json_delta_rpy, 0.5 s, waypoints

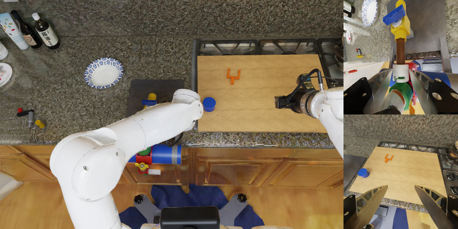R 476 -347 243, 61 8 -79, 13 -99 0, 63. L 412 152 137, 21 47 -86, -17 -85 -50, 41. Camera -12 0 1031, 49 6 -87, 0 -100 -7

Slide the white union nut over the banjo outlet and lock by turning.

{"right": {"position": {"x": 0.0, "y": -0.7, "z": 0.2}, "rotation": {"roll": 0.0, "pitch": 0.1, "yaw": 0.0}}, "left": {"position": {"x": -1.5, "y": 3.4, "z": -0.3}, "rotation": {"roll": -19.9, "pitch": 2.6, "yaw": 4.1}, "grip": 0.44}}
